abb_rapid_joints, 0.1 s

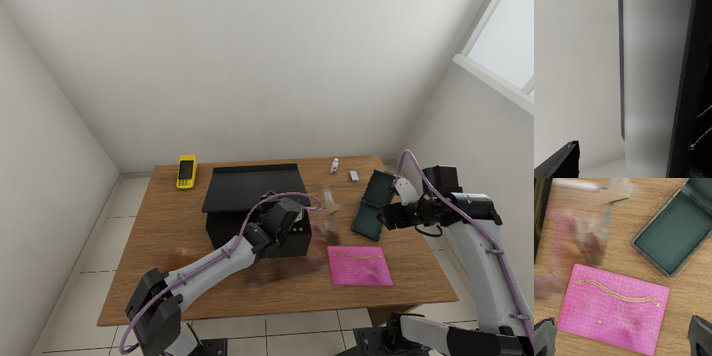R joints -8 72 86 -75 -11 -15, 280 -316 298, 49 12 -86, 19 -98 -3, 73. L joints -51 92 74 -15 -46 65, 371 43 281, 93 0 -38, -38 0 -93, 49. Camera -80 76 898, 67 -3 -74, -6 -100 -1
T_ROB_R: MoveAbsJ [-7.7,72.3,85.6,-74.7,-10.8,-15.2], vmax, fine, tool0;
T_ROB_R: g_MoveTo 72.6;
T_ROB_L: MoveAbsJ [-51.1,91.9,73.7,-14.6,-46.2,64.9], vmax, fine, tool0;
T_ROB_L: g_MoveTo 48.8;

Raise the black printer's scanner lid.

T_ROB_R: MoveAbsJ [-4.6,71.2,83.0,-69.7,-16.5,-18.5], vmax, fine, tool0;
T_ROB_R: g_MoveTo 63.8;
T_ROB_L: MoveAbsJ [-46.0,89.2,77.5,-19.6,-41.7,68.9], vmax, fine, tool0;
T_ROB_L: g_MoveTo 47.7;
